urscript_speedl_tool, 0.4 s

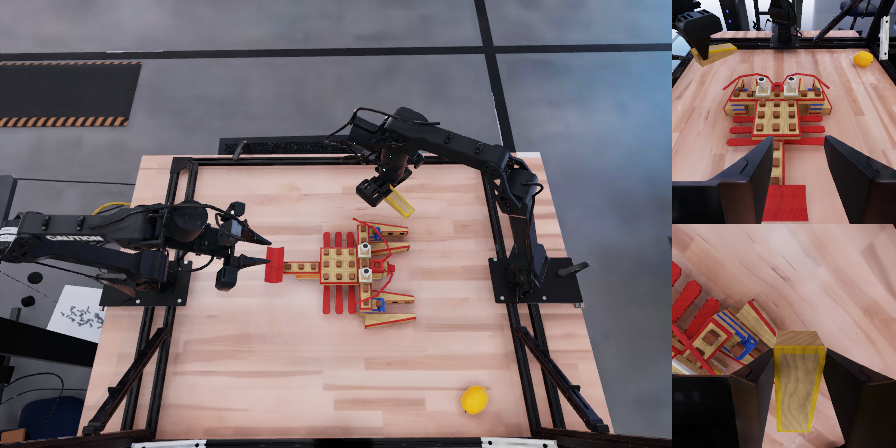R 129 865 493, 1 100 0, 71 0 70, 31. L -151 786 297, 86 50 -1, 0 -1 -100, 36. Camera 1024, 0 91 42, 100 0 0

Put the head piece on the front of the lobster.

speedl(in_tool([-0.015, -0.047, -0.016, 0.00, 0.00, -0.22]), a=5) # right
rq_move(255) # right
speedl(in_tool([0.000, 0.000, 0.000, 0.00, 0.00, 0.00]), a=5) # left
rq_move(137) # left
